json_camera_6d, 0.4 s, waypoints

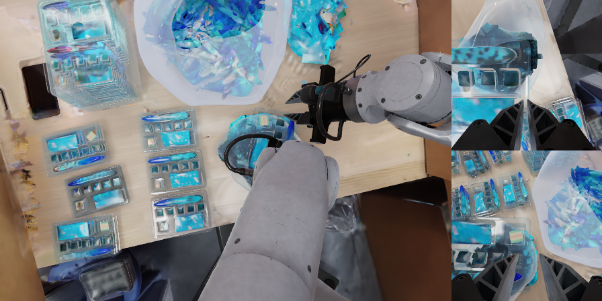R 130 -85 632, -55 -3 84, 16 -98 7, 23. L 70 56 660, -7 6 100, -16 98 -7, 4. Camera 889, 7 -6 -100
{"right": {"position": [0.130, -0.085, 0.632], "rotation": [-0.821, -0.171, -0.545, 0.161, -0.985, 0.066], "gripper": 0.023}, "left": {"position": [0.070, 0.056, 0.660], "rotation": [0.985, 0.165, 0.055, -0.161, 0.985, -0.069], "gripper": 0.004}}

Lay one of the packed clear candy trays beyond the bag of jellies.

{"right": {"position": [0.096, -0.089, 0.668], "rotation": [-0.821, -0.171, -0.545, 0.160, -0.985, 0.068], "gripper": 0.022}, "left": {"position": [0.070, 0.056, 0.659], "rotation": [0.985, 0.164, 0.055, -0.161, 0.985, -0.068], "gripper": 0.000}}
